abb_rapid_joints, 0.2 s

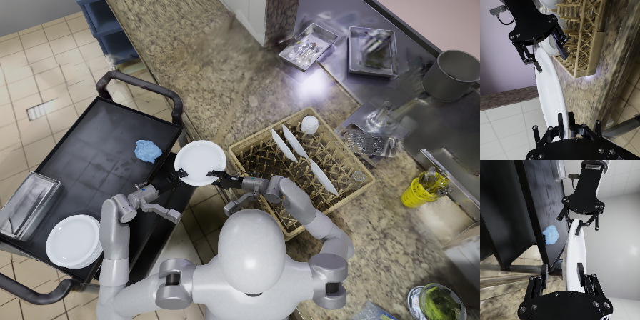R joints 36 22 -41 -118 -29 -2 53, 385 133 267, 31 90 -32, 26 24 93, 46. L joints 15 53 -30 -117 5 -38 -53, 399 245 270, 61 -72 -33, -23 23 -95, 8. Camera -91 37 1308, 47 -1 -88, -2 -100 0
T_ROB_R: MoveAbsJ [35.9,22.3,-41.2,-117.7,-29.1,-1.6,53.0], vmax, fine, tool0;
T_ROB_R: g_MoveTo 45.7;
T_ROB_L: MoveAbsJ [14.8,52.9,-30.5,-117.4,4.7,-38.2,-52.8], vmax, fine, tool0;
T_ROB_L: g_MoveTo 8.5;

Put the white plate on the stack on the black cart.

T_ROB_R: MoveAbsJ [35.8,22.3,-41.2,-117.7,-29.0,-1.6,53.0], vmax, fine, tool0;
T_ROB_R: g_MoveTo 63.0;
T_ROB_L: g_MoveTo 0.0;
